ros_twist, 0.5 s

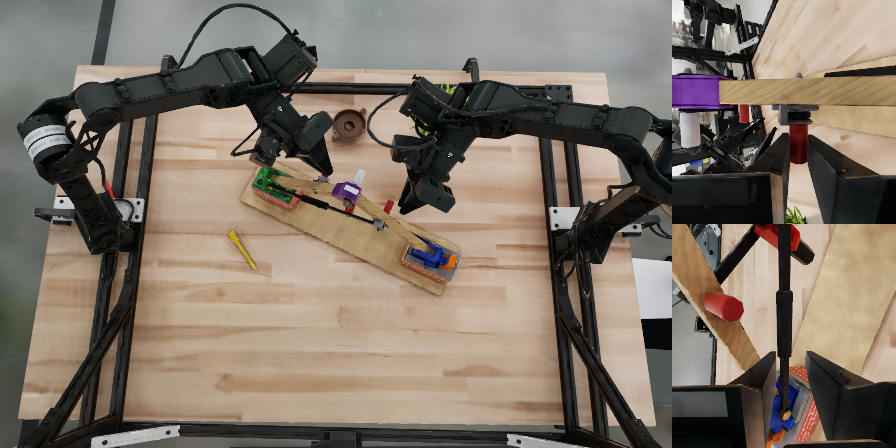R 46 -109 142, -60 47 -65, 74 1 -68, 21. L 99 36 186, -58 -65 -49, 23 45 -86, 12. Camera -170 12 913, 23 1 -97, 2 -100 0

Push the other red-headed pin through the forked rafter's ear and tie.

right_twist: {linear: {x: 0.001, y: -0.005, z: 0.000}, angular: {x: 0.01, y: -0.06, z: 0.03}}
right_gripper: {position: 0.020}
left_twist: {linear: {x: 0.001, y: -0.001, z: 0.000}, angular: {x: 0.00, y: 0.00, z: 0.00}}
left_gripper: {position: 0.024}
